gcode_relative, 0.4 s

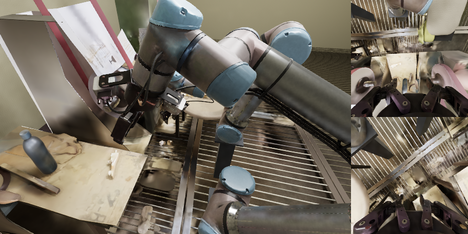R 350 -164 99, 14 -9 -99, 57 82 0, 51. L 327 314 446, 47 1 -88, 2 100 2, 87. Camera 112 627 768, 20 -76 -62, -97 -24 -1

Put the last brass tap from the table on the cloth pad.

T1 G91 G1 X58.3 Y100.7 Z0.0 A2.3 B2.4 C-11.9 S57.1
T2 G91 G1 X0.0 Y0.0 Z0.0 A0.0 B0.0 C0.0 S87.6
